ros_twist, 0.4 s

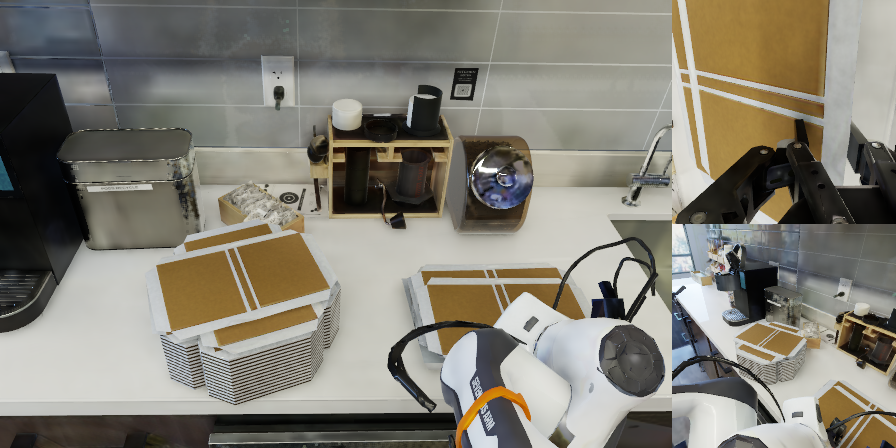R 474 -485 75, 64 4 -76, -76 -4 -64, 31. Camera -106 -212 777, 79 1 -62, 3 -100 2

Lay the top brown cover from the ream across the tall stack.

twist: {linear: {x: 0.001, y: -0.001, z: 0.002}, angular: {x: 0.00, y: -0.01, z: -0.01}}
gripper: {position: 0.000}
